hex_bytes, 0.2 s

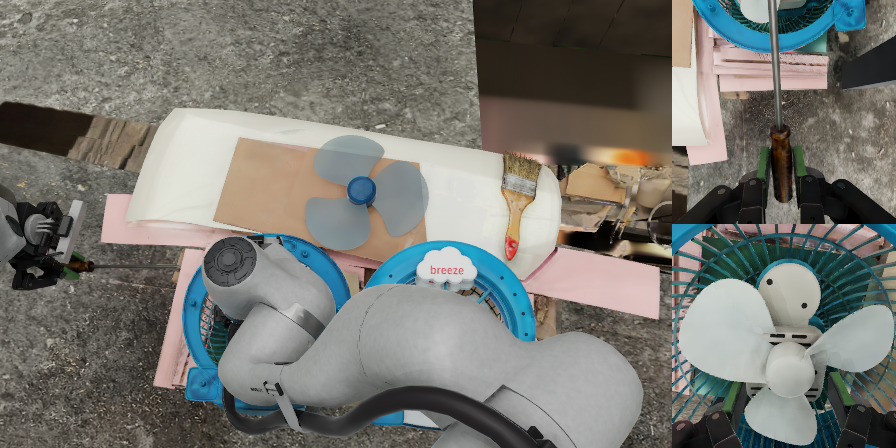R -118 1149 309, 4 100 2, 100 -4 5, 71. L -397 977 356, 30 95 -3, -12 0 -99, 19. Camera 1261, 0 92 40, 100 0 0

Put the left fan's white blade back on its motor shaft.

7FF7FB6697F97FB7FD000800800800800800800FF0
